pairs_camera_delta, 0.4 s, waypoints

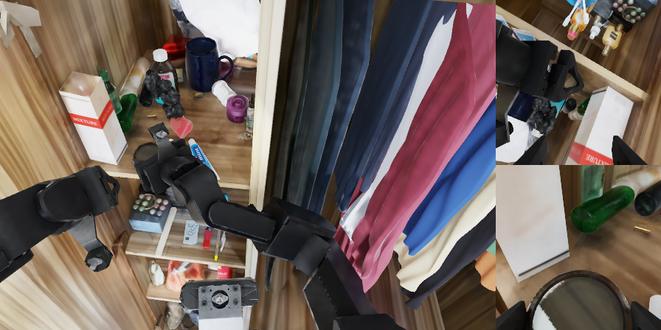R -210 -21 755, -67 -34 66, 72 -49 48, 70. L -241 42 579, 10 -10 99, -90 41 14, 43. Camera 983, 3 -66 -75

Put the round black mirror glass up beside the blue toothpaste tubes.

R: position x=+0 y=+0 z=-2 rotation rx=+0.2 ry=-0.1 rz=+0.2 grip=-40 | L: position x=+0 y=+0 z=+0 rotation rx=+0.1 ry=+0.0 rz=+0.0 grip=+1
